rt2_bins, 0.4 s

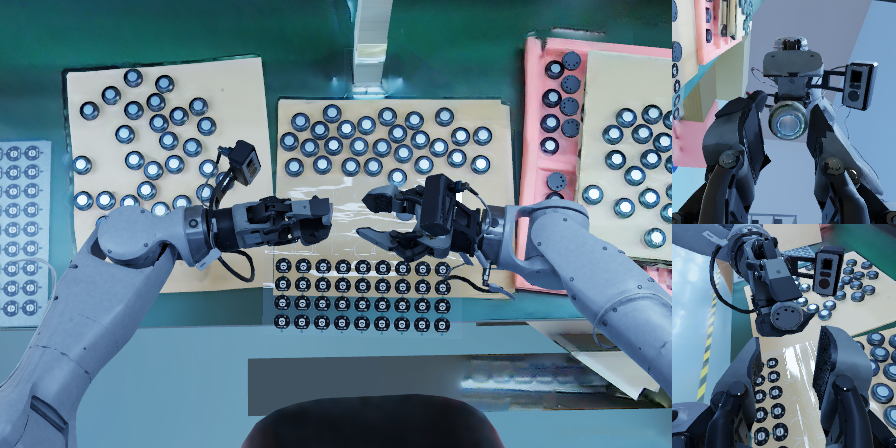R 427 -29 179, 18 98 -8, 97 -19 -17, 39. L 435 28 167, 17 -99 2, 19 5 98, 27. Camera 192 12 1292, 20 0 -98, -1 -100 0

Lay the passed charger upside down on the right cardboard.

0 129 137 125 128 128 128 170 128 128 128 128 128 128 226
